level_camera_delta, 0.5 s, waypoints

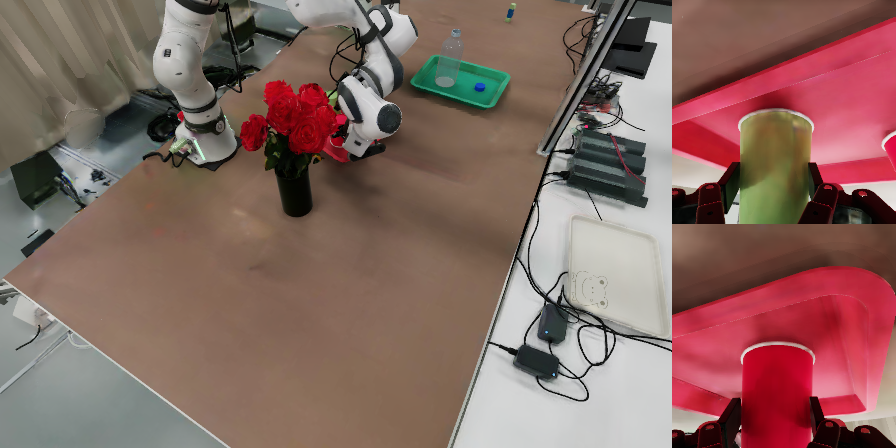R 4 793 982, -33 65 69, -91 -1 -42, 59. L -23 799 1144, -72 66 -19, 27 2 -96, 59. Camera 856, -2 80 60, 100 2 0

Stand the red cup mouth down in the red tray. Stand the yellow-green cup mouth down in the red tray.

R505507500499500499529 L501503492498499500528
